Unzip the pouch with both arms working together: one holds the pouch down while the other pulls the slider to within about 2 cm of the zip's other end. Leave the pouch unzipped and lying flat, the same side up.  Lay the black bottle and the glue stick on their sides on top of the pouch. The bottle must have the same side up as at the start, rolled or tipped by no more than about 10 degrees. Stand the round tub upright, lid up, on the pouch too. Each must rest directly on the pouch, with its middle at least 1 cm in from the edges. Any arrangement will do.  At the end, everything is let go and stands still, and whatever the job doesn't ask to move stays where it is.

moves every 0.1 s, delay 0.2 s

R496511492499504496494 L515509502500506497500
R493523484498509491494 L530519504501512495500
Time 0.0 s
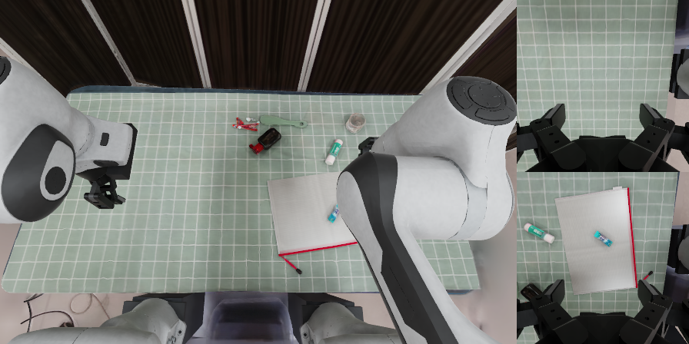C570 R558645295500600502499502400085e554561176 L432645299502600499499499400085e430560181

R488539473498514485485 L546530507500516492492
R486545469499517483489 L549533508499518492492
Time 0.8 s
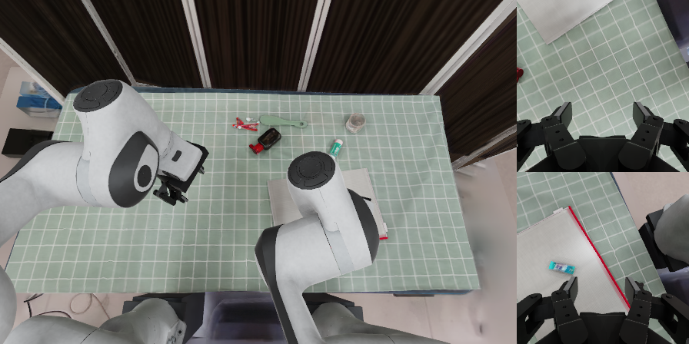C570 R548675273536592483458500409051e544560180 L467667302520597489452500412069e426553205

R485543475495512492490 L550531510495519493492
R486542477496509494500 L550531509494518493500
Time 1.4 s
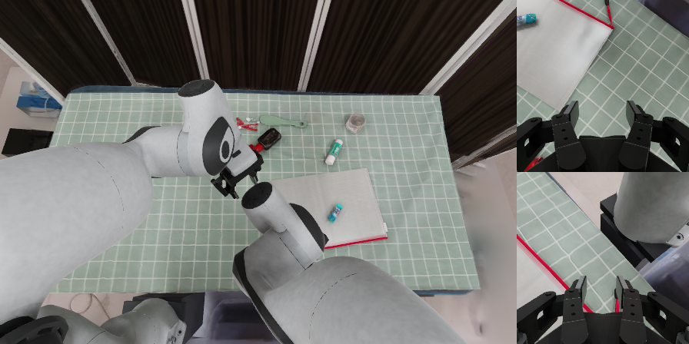C570 R538702255544582464437500423035e541554216 L498687305524592468420500441054e443557240

R497514495 L551530510492519496492
R499504499 L550530509492519497500
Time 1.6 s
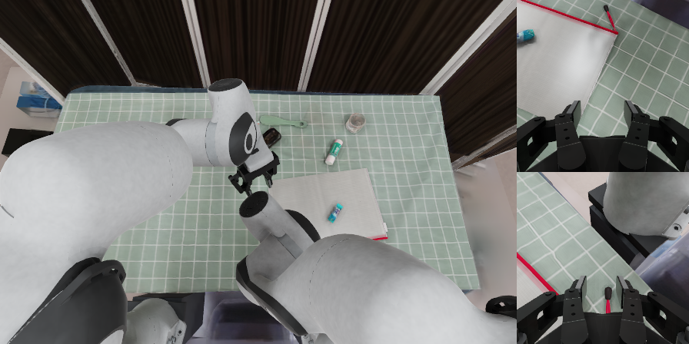C570 R537709252543582462435500424035e543554226 L508693306521589459412500453049e450562250

R500499502 L542532508493516498495
L533533507494512499500
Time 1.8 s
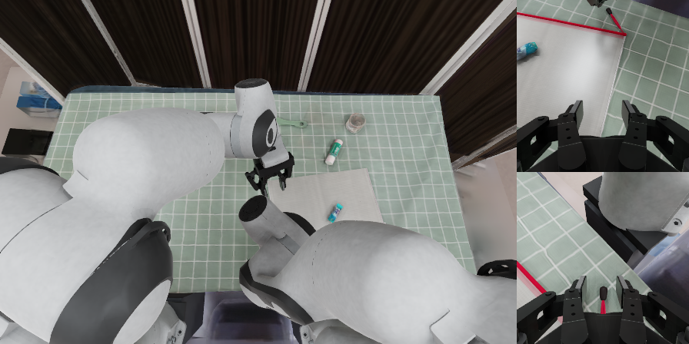C570 R536711251543582462435500424035e544555230 L519700307518586451406500466044e457570260

L514528505497507499500
L505522503
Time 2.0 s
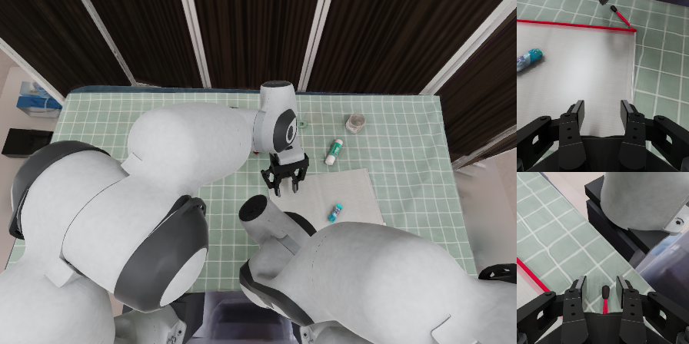C570 R536711251543582463435500424035e544555230 L527707308513583446403500477042e463579267

L499512501
L500507500
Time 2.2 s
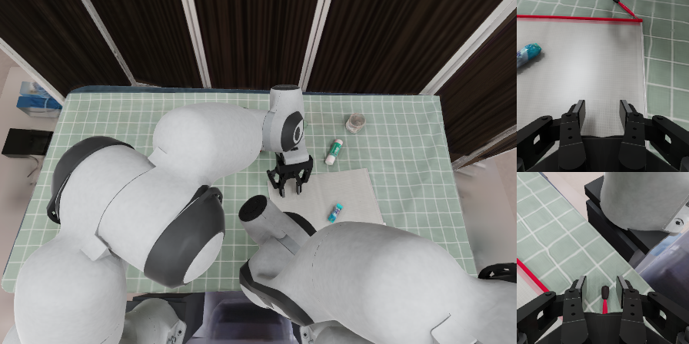C570 R536711251543582463435500424035e544555230 L530713309511582444402500481041e466584271

L501505500
L501505500
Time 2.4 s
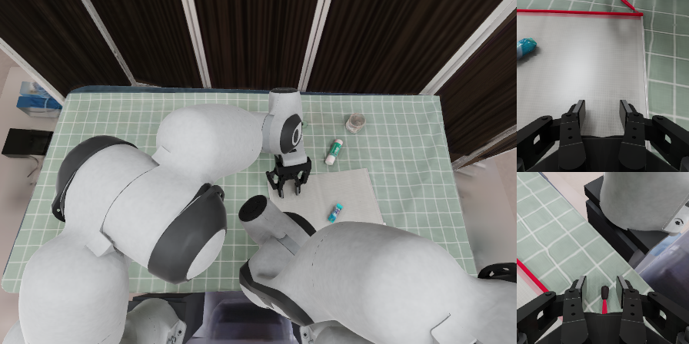C570 R536711251543582463435500424035e544555230 L530715309511582444402500481041e467586272

L501505501
L501504501
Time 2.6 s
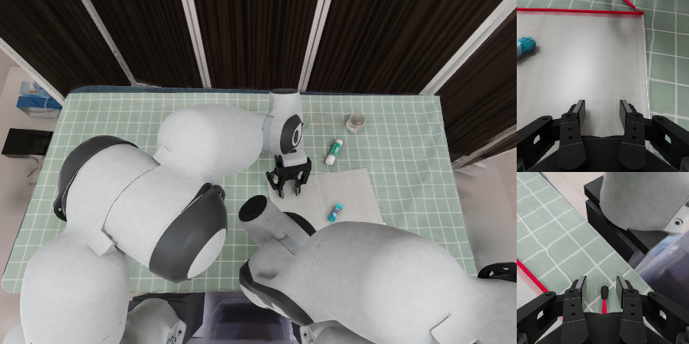C570 R536711251543582462435500424035e544555230 L530716309511582444402500481041e467586272

L501504500
L500505500
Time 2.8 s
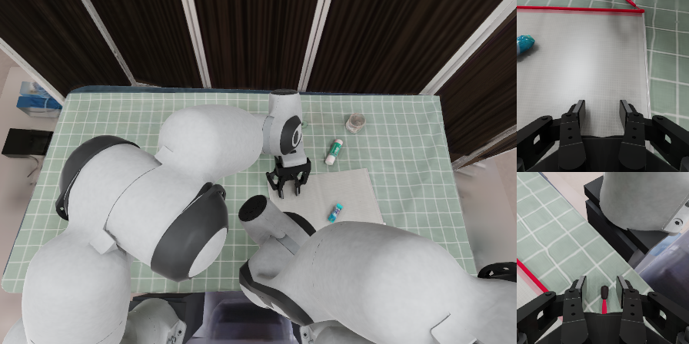C570 R536711251543582462435500424035e544555230 L530717309511582444402500481041e467586272

L500505500
L500504500
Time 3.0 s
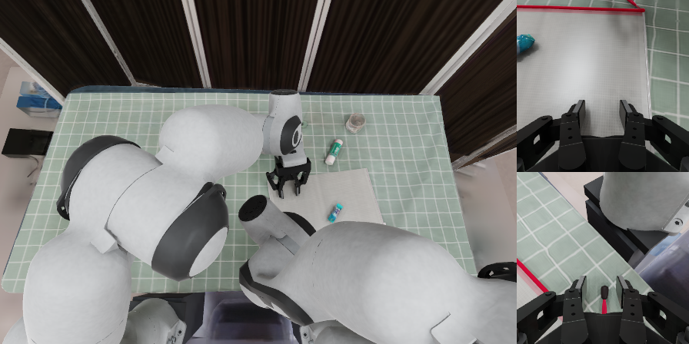C570 R536711251543582462435500424035e544555230 L530717309511582444402500481041e467587273

L500504500
L500504500
L500504500
L500504500
L500504500
L500504500
R499502499500501500494 L500504500
R497505498500501500494 L501504500
R496507498 L500504500
R498506500 L500504500
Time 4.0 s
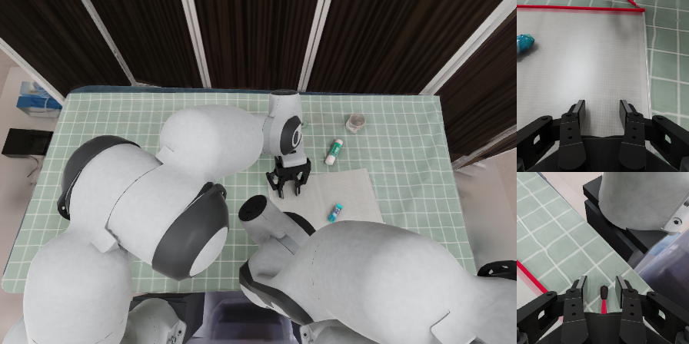C570 R536712251543582462434500425032e544555231 L530717309511582444402500481041e467587273

R500505501 L500504500
R501506501 L500504500
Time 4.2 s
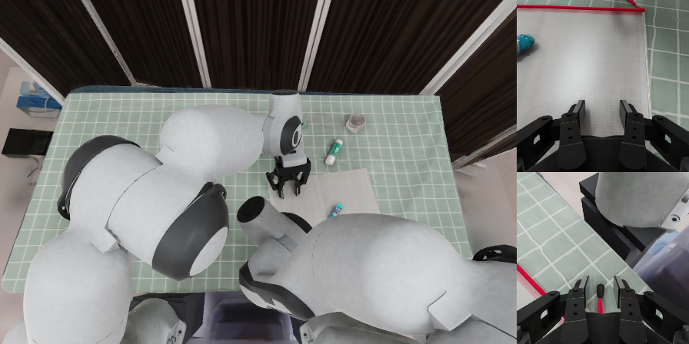C570 R535713250543582462434500425029e545556234 L530717309511582444402500481041e467587273

R500507500 L500504500
R500507501 L500503500
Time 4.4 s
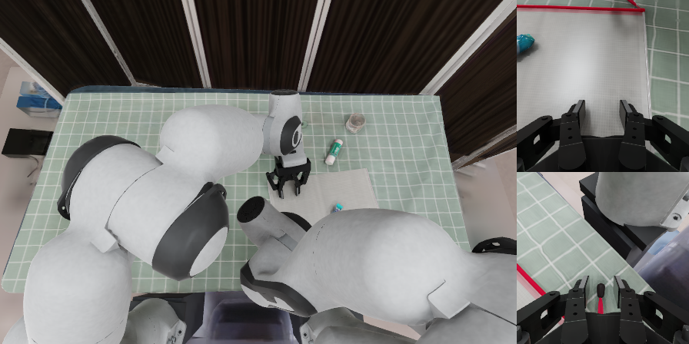C570 R535714250543582462434500425029e546557237 L530717309511582444402500481041e467587273

R500505502 L500504500
R500504501 L500504500
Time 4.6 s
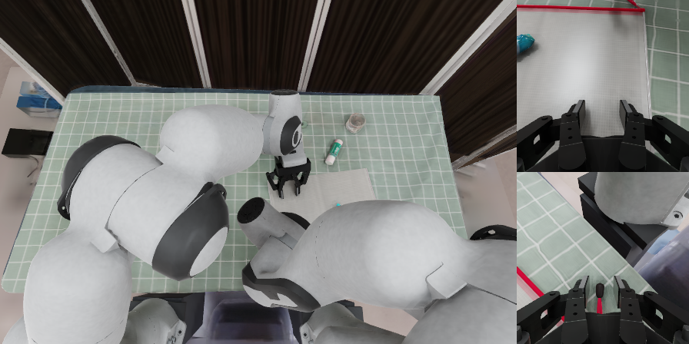C570 R535715250543582462434500425029e547557239 L530717309511582444402500481041e467587273

R501504500 L500503500
R500504500 L500503500
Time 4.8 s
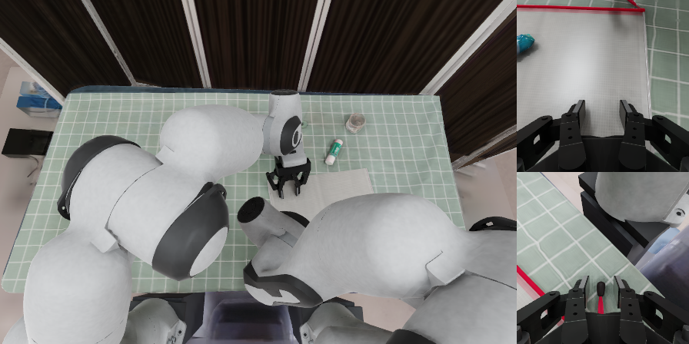C570 R535716250543582461434499425029e547558241 L530717309511582444402500481041e467587273

R500504500 L500504500
R500504501 L500504500
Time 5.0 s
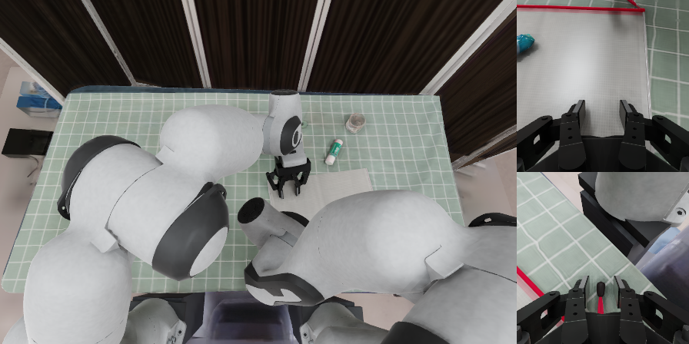C570 R535716250543582462434500425029e547558242 L530717309511582444402500481041e467587273

R500503501 L500503500
R500504501 L500503500
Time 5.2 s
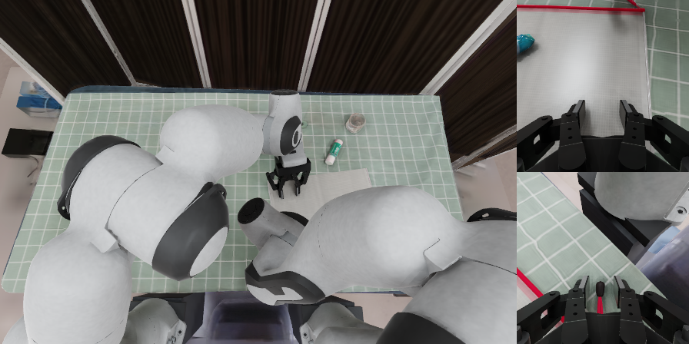C570 R535717250543582462434500425029e548559243 L530717309511582444402500481041e467587273

R500500500 L500504500
R500500500500500500500 L500504500
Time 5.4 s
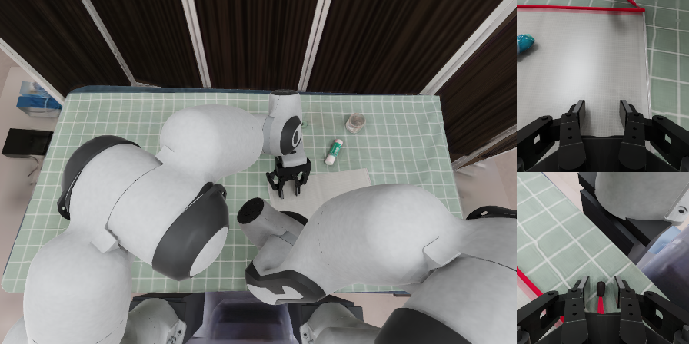C570 R535717250543581462434500425029e548559243 L530717309511582444402500481041e467587273

R500499500 L500503500
L500503500
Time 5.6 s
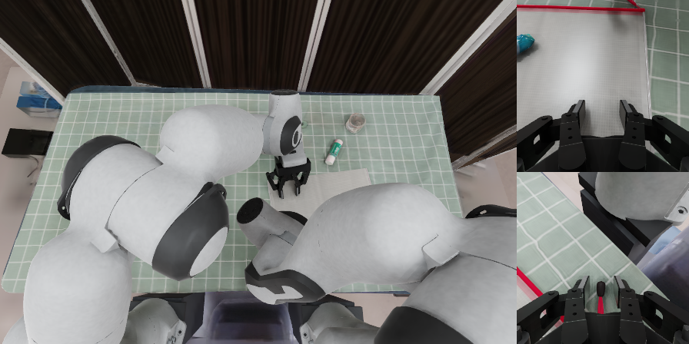C570 R535717250543581461434500425029e548559244 L530717309511582444402500481041e467587273

R500498500 L500504500
R501497500 L500504500
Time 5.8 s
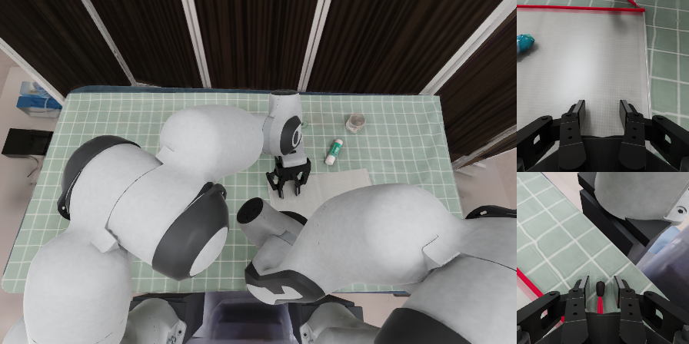C570 R535717250543581461434500425029e548559243 L530717309511582444402500481041e467587273

R501497500500500500470 L500503500
R501498500500500500470 L500503500
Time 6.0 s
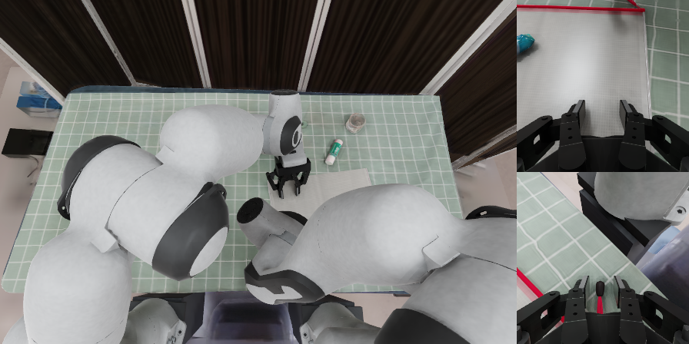C570 R534717250543581461434500425029e547559243 L530717309511582444402500481041e467587273

R501500500500500500473 L500504500
R501500500500499500484 L500504500
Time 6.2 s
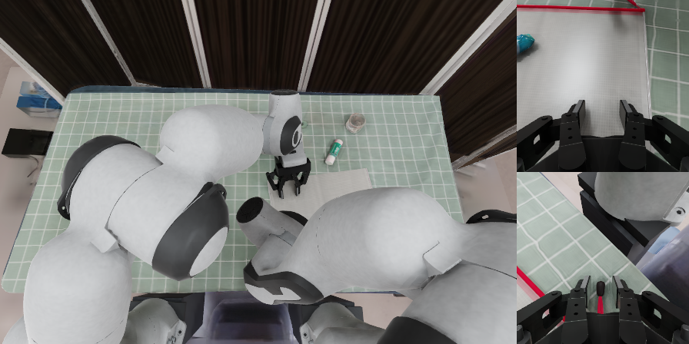C570 R534716250543581461434500425016e547558242 L530717309511582444402500481041e467587273

R501500499500499500491 L501504500
R501500499500499500491 L501504500
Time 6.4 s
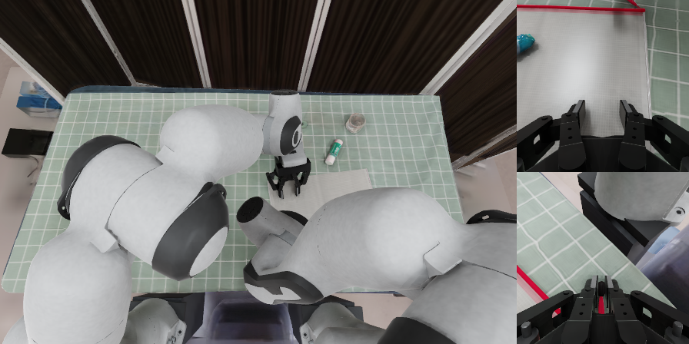C570 R535716250543581461434500425008e547558242 L530717309511582444402500481041e467587273

R501500499500500500491 L500503500
L500503501
L500504501
L500504501
R510499501 L500505501
R520498503 L500506501
R533499505 L500506501
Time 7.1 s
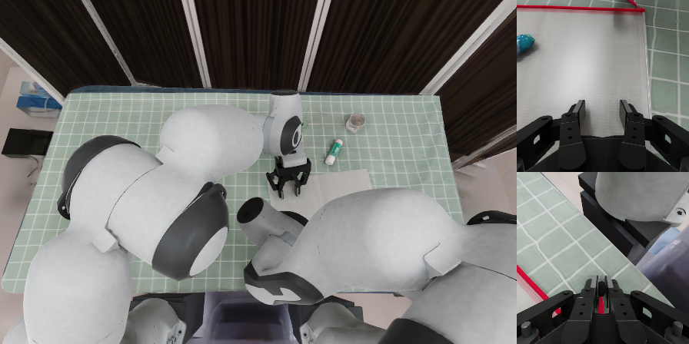C570 R535716250544581461434500425008e547558241 L530717309511582444402500481041e467587273

R538500506 L499506501
R543500507 L499506501
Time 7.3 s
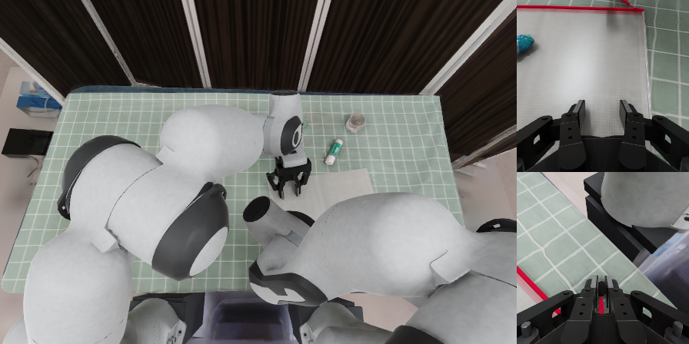C570 R542716251544581461434500425008e548557239 L530717309511582444402500481041e467587273

R546500507 L498506502
R547500507 L498506502
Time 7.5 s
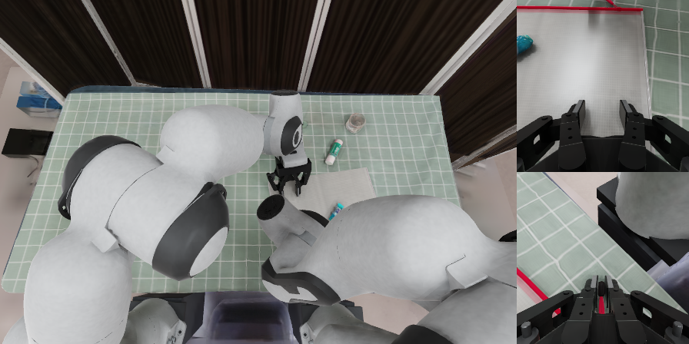C570 R550716252543581461434500425008e550556238 L530717309511582443402500481041e467587273

R547500506 L498506502
R547500506 L498506502
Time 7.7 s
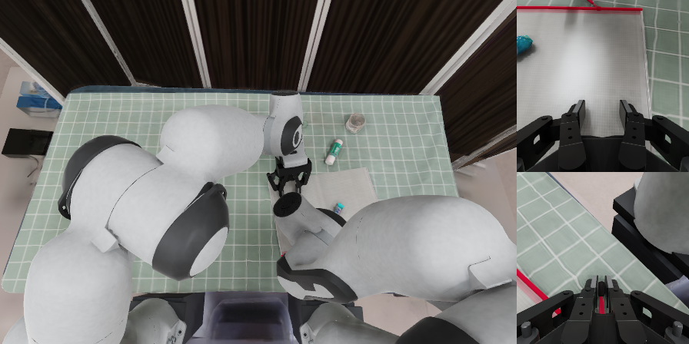C570 R559716254543582461434500425008e553556237 L530717309511582443402500481041e467587273

R547500506 L498506502
R547500505 L498506502
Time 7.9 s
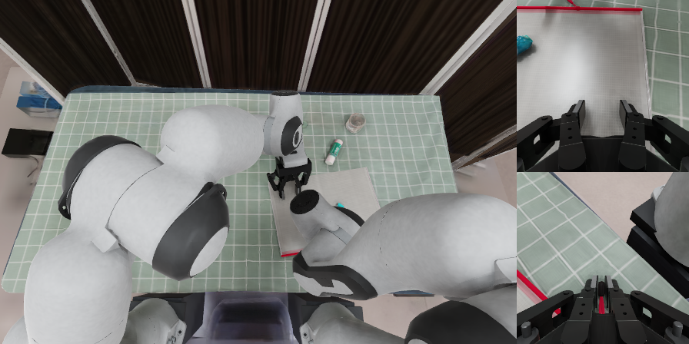C570 R566716255543582461434500425008e555556237 L531717309511582443402500481041e467587273

R547500505 L497506503
R547500506 L497506503
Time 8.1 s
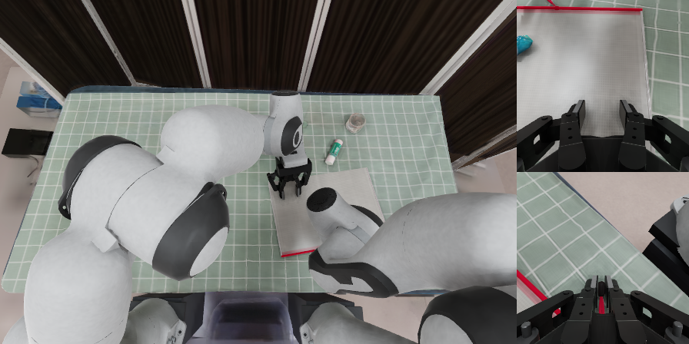C570 R578716257543582462434500425008e559556236 L531717308511582443402500481041e467587273

R547501506 L497506503
R547501506 L497506503
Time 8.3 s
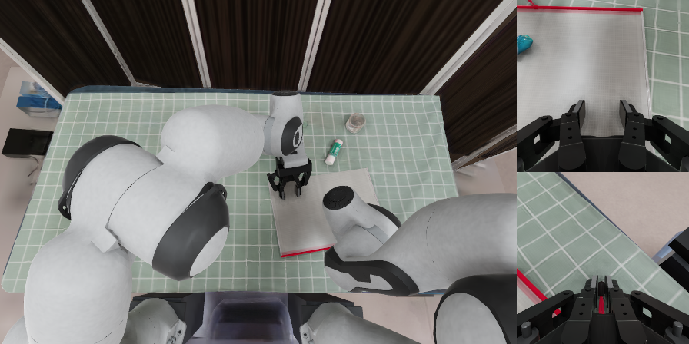C570 R587716258543582462434500425008e563556237 L531717308511581443402500481041e467587273

R548501506 L497506503
R546500506 L497506503
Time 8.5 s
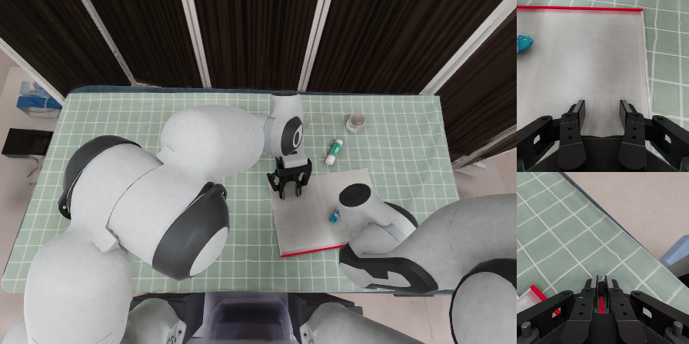C570 R596716259543582462434500425008e567557237 L531717308511581443402500481041e467587273

R544500505 L498506503
R535500504 L498506503
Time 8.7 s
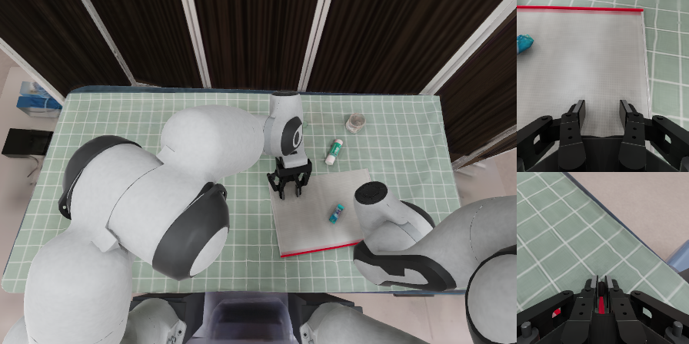C570 R605716260543582462434500425008e571558238 L531717308511581443402500481041e467587273

R529500503 L498506503
R516500502 L498505503
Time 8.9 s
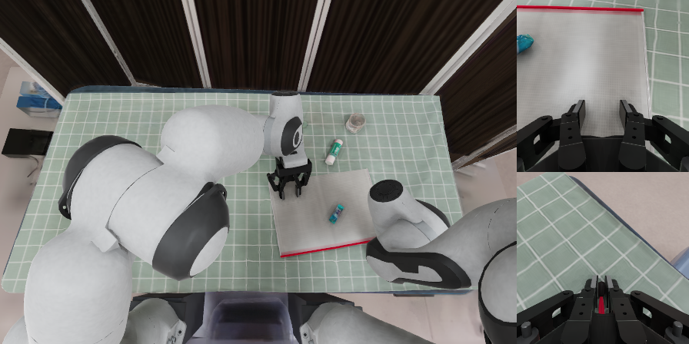C570 R612716261543582462434500425008e573558238 L531717308511581443402500481041e467587273

R507500500 L498505503
R502501499 L498505503
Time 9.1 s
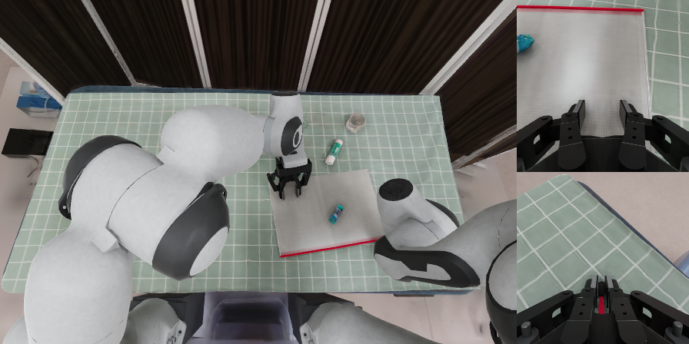C570 R616716261543582461434500425008e575559238 L531717308511581443402500481041e467587273

L498505503
R502500500 L498505503
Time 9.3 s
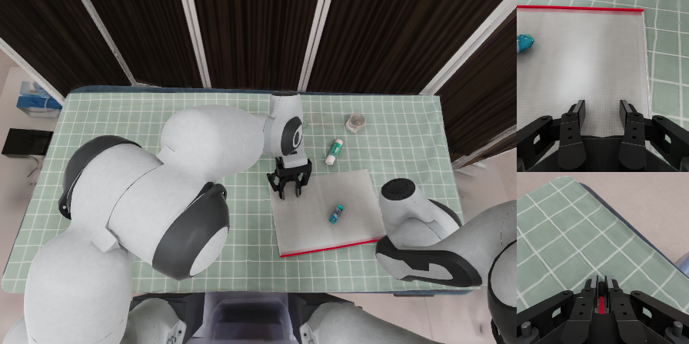C570 R616716261543582461434500425008e575559238 L530717308511581443402500481041e467587273

R502500500 L498505503
R502500500 L498505503
R502500500 L498505503
L498505503
L498505503
L498505503
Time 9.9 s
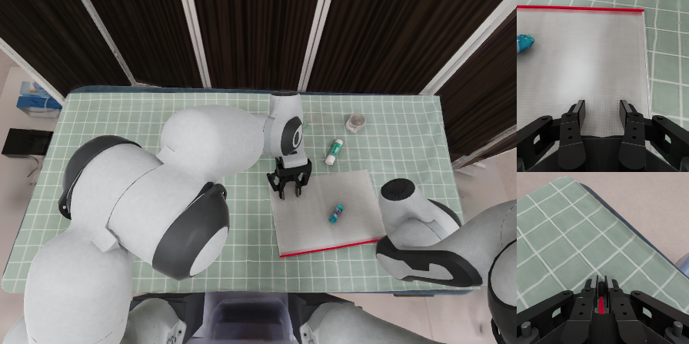C570 R616716261543581461434500425008e575559239 L530717308511581443402500481041e467587273

L498505503
R500500500500500500521 L498505503
R500501500500500500521 L498505503
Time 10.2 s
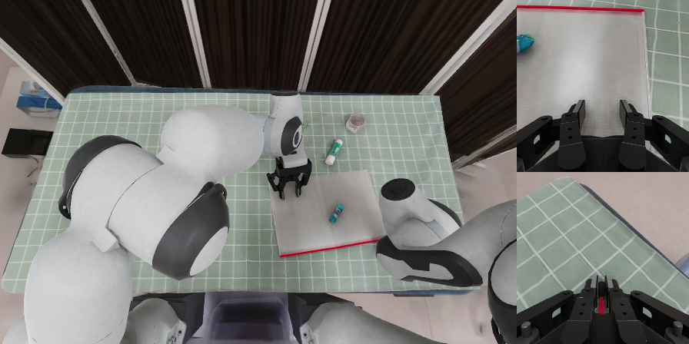C570 R616716261543581461434500425008e575559239 L530717308511581443402500481041e467587273

R500501500500500500521 L498505503
R499501501501500500512 L498505503
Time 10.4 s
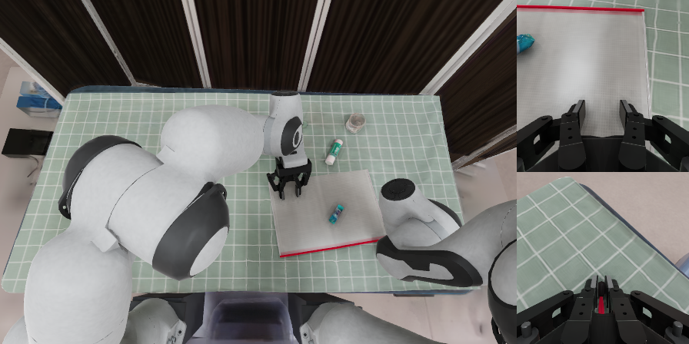C570 R616716261543581461434500425013e575559239 L530717308511581443402500481041e467587273

R496488504 L498505503
R494475505 L498505503
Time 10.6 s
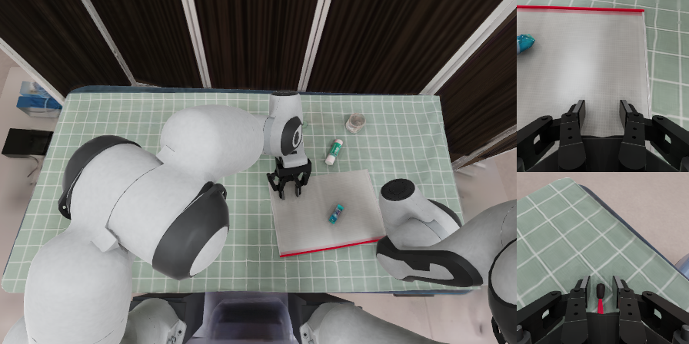C570 R616716261544581461434500425028e575559239 L530717309511582443402500481041e467587273

R488459515500499501500 L497493506
R484454522501498502500 L497481509
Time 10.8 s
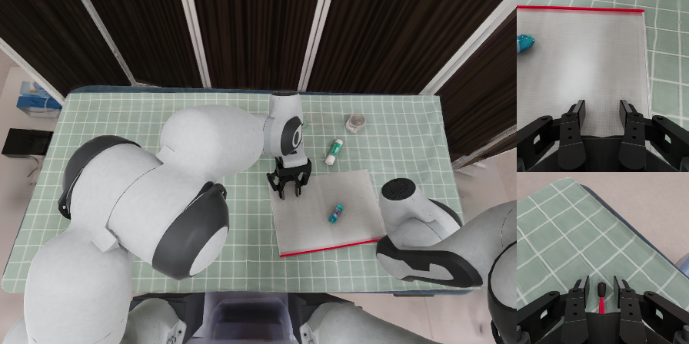C570 R616713262543582462434500425030e573558236 L530717309511582443402500481041e467587273

R482468542503495505509 L495462512
R483485554504493507509 L495452512
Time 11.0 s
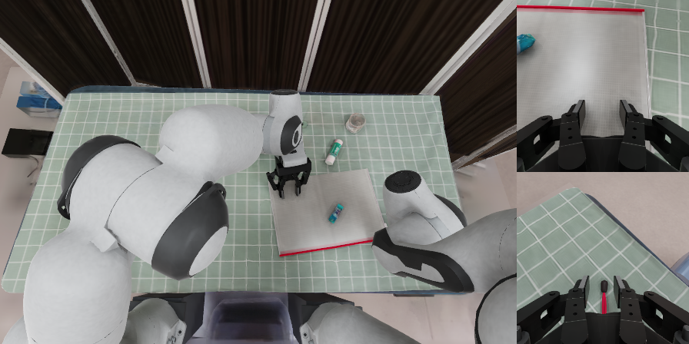C570 R614705266544582463435501424030e566555230 L530716310512582444402501481041e466586273

R484500564505493509513 L483454510501495501500
R485503566505493510507 L471461506503491502500
